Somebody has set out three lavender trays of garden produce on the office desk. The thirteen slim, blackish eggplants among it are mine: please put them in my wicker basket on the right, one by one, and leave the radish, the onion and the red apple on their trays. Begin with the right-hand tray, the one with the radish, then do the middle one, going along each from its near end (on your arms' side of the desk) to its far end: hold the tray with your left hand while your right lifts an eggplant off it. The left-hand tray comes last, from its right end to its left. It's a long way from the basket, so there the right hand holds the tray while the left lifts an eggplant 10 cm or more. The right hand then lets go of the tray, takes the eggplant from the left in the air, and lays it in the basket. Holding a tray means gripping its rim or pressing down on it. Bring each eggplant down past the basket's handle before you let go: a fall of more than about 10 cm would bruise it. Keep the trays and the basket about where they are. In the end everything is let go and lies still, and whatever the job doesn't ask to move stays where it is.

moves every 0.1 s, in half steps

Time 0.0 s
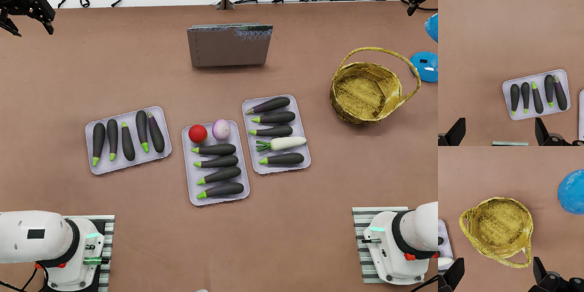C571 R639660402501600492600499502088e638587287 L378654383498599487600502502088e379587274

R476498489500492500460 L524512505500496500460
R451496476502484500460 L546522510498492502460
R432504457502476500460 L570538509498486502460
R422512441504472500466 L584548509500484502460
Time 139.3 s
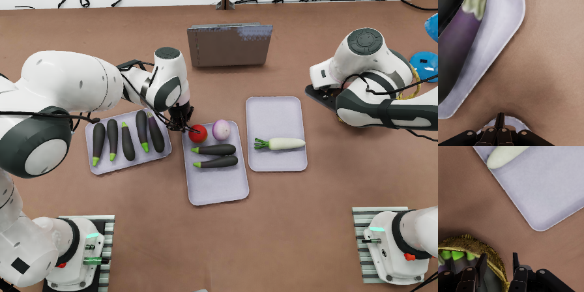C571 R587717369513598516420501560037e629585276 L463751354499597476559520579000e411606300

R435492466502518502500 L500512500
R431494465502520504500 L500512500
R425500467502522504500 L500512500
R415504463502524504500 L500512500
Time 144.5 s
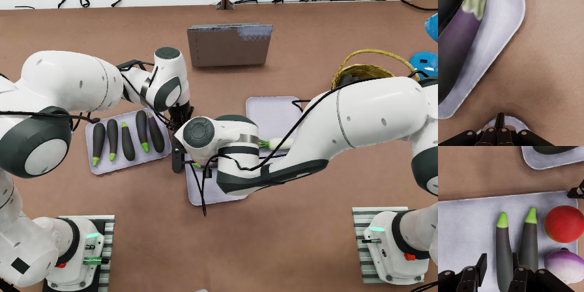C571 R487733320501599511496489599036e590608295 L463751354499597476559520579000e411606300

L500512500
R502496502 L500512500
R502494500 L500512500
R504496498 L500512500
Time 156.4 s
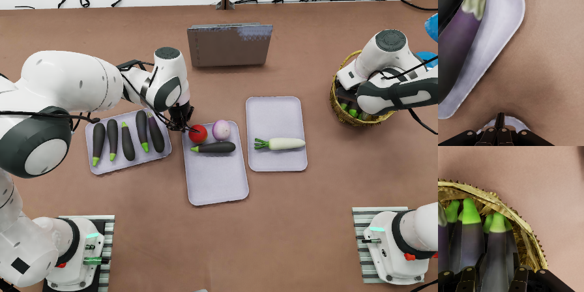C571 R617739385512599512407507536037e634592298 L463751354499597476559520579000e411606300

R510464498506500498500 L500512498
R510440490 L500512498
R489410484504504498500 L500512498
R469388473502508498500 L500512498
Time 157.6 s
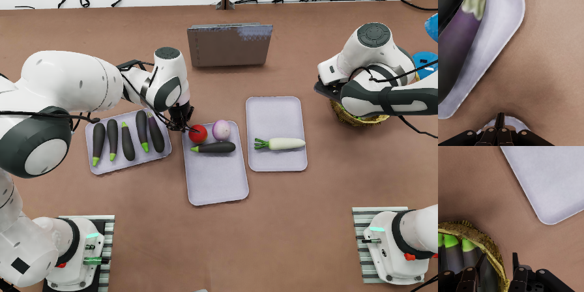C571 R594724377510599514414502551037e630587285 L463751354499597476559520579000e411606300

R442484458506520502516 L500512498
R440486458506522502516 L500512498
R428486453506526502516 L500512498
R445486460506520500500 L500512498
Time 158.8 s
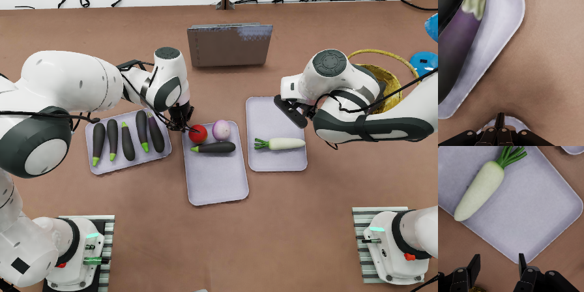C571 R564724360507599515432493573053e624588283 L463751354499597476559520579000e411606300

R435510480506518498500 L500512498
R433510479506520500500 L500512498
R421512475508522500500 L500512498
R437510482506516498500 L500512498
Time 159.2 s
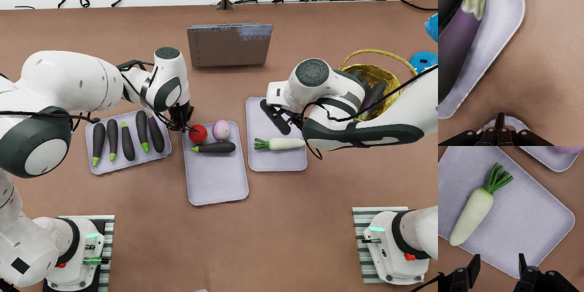C571 R554726355507599516440491579053e621589285 L463751354499597476559520579000e411606300

R433510481508518498500 L500512498
R429510481508520500500 L500512498
R419512477510522500500 L500512498
R437510482508516500500 L500512498
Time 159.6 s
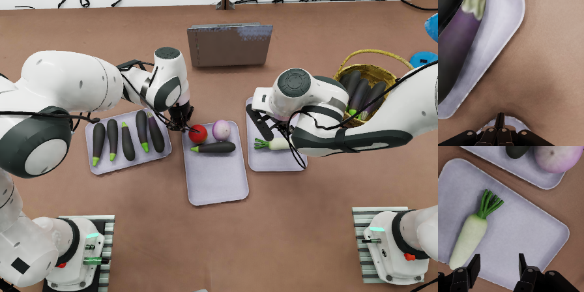C571 R544727351507598517448489584053e618590288 L463751354499597476559520579000e411606300

R433510481508516500500 L500512498
R429510481508520500500 L500512498
R417512477510522500500 L500512498
R433510483508516500500 L500512498
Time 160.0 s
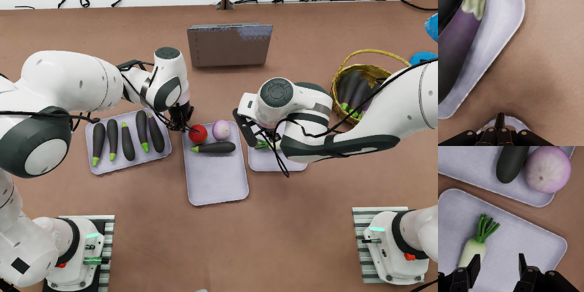C571 R534728346507598517456487589053e614593291 L463751354499597476559520579000e411606300

R429512481508516500500 L500512498
R427512481510520500500 L500512498
R417512477510522500500 L500512498
R433510483510516500500 L500512498
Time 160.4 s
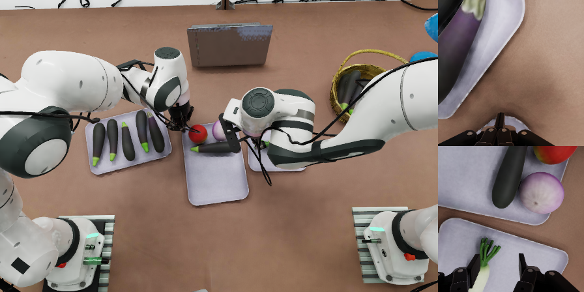C571 R524730341507598518464486592053e609596293 L463751354499597476559520579000e411606300

R429512483510516500500 L500512498
R427512485510520502500 L500512498
R417514481512524502500 L500512498
R432512487510518500500 L500512498
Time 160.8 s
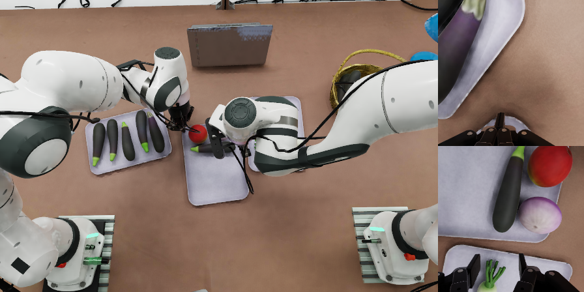C571 R513731336506598518473484595053e604599295 L463751354499597476559520579000e411606300

R429512485512518500500 L500512498
R424514487512518500500 L500512498
R418514487514520503500 L500512498
R432512491512516500500 L500512498
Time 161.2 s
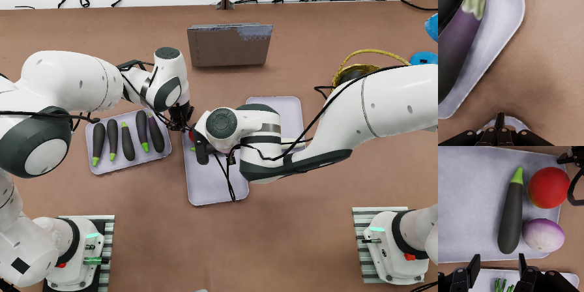C571 R503732331506598519482483597053e598603296 L463751354499597476559520579000e411606300

R438508498512516500500 L500512498
R444504506512514500500 L500512498
R448500510512514500500 L500512498
R452498510512512500500 L500512498
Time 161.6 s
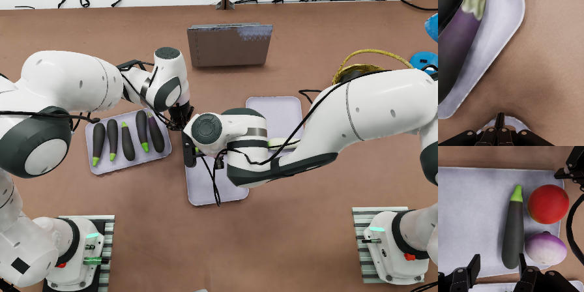C571 R496733329507598519488482598053e593607297 L463751354499597476559520579000e411606300

R458500510512510500500 L500512498
R466500509512508500500 L500512498
R470500511512508498500 L500512498
R474500511512508498500 L500512498
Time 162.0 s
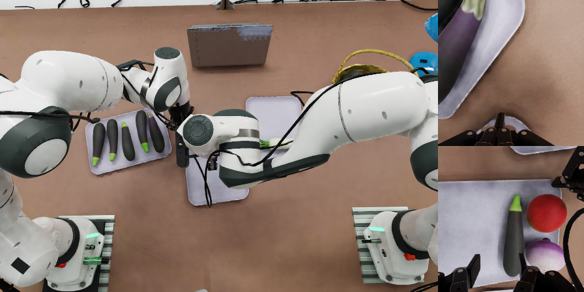C571 R491733328507598519491482598053e590609297 L463751354499597476559520579000e411606300

R474500511512508498500 L500512498
R472500509512506500500 L500512498
R478500511512506498500 L500512498
R484500511512504498500 L500512498
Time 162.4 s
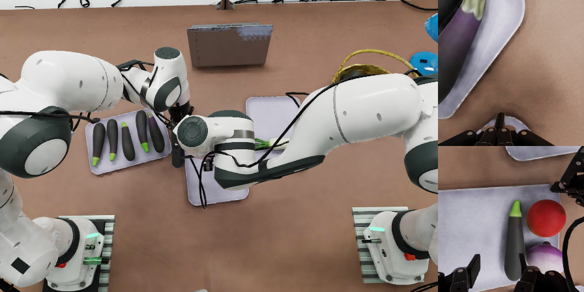C571 R489733327507598519493482598053e589610297 L463751354499597476559520579000e411606300

R489500514512504498500 L500512498
R491500514512502498500 L500512498
R493500516512502498500 L500512498
R493500514512502498500 L500512498
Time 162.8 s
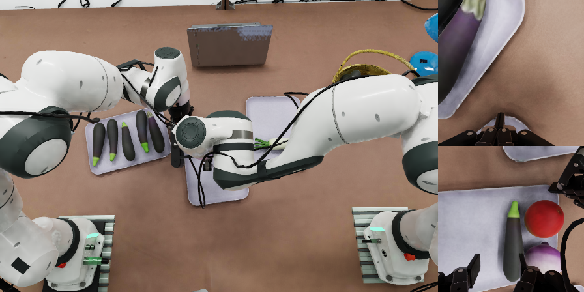C571 R488733328507598521494480598053e588611297 L463751354499597476559520579000e411606300

R494500510510502498500 L500512498
R494500506506502500500 L500512498
R496500504 L500512498
L500512498
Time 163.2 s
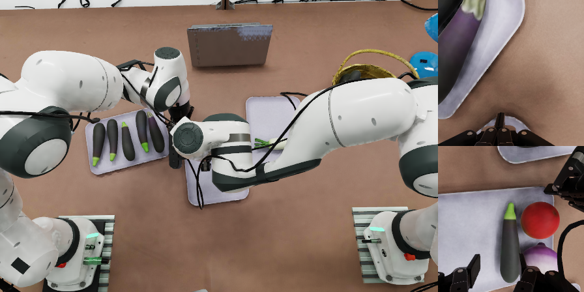C571 R487733329508597524495476597053e587612296 L463751354499597476559520579000e411606300

L500512498
L500512498
L500512498
L500512498
L500512498
R500516510500498498500 L500512498
R499532522500498496500 L500512498
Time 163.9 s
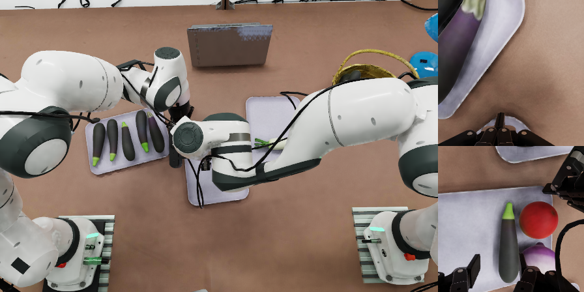C571 R488733330508597524495476597053e587612296 L463751354499597476559520579000e411606300

R497556528 L500512498
R495574530 L500512498
R495578524 L500512498
R493574518 L500512498
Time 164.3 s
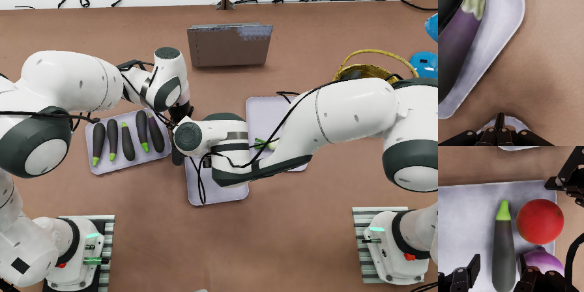C571 R489743334511596524494476597053e584617299 L463751354499597476559520579000e411606300

R494560512 L500512498
R494546508 L500512498
R494534506 L500512498
R492526504 L500512498
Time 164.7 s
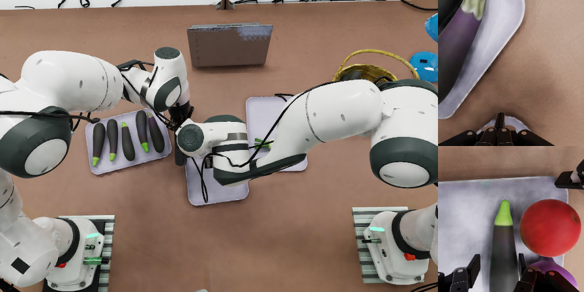C571 R490750336511596524494477597053e582621301 L463751354499597476559519579000e411606300

R492516502 L500512498
R492510502 L500512498
R492506500500500504460 L500512498
R492502500500500504460 L500512498
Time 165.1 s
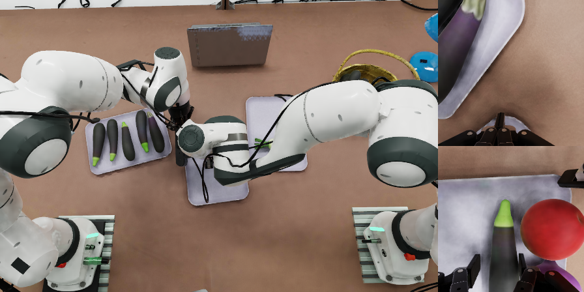C571 R490752336511596524494477597045e581622302 L463751354499597476559519579000e411606300

R490502500500500504460 L500512498
R492502500500500504462 L500512498
R492502500500500504464 L500512498
R492502498500500502465 L500512498
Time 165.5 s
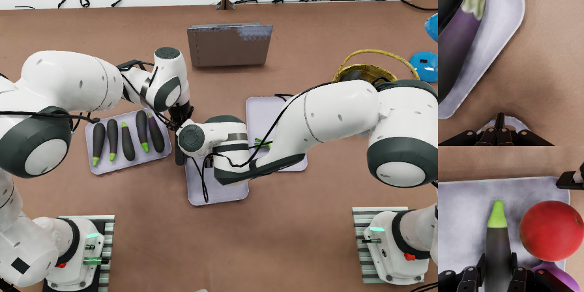C571 R489752336510597524494476597035e581622302 L463751354499597476559519579000e411606300

R496504498500500502465 L500512498
R496504498 L500512498
R498502498 L500512498
L500512498
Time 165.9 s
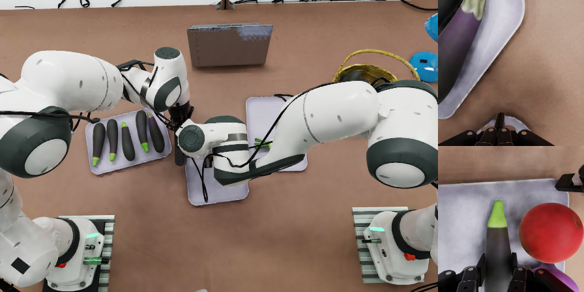C571 R489752336509597524494476597035e581622301 L463751354499597476559519579000e411606300

L500512498
L500512498
L500512498
L500512498
R502500496 L500512498
L500512498
R504500498 L500512498
R502480494 L500512498
R498460492 L500512498
R504422492 L500512498
R510386492 L500512498
R538360503 L500512498
R568350511 L500512498
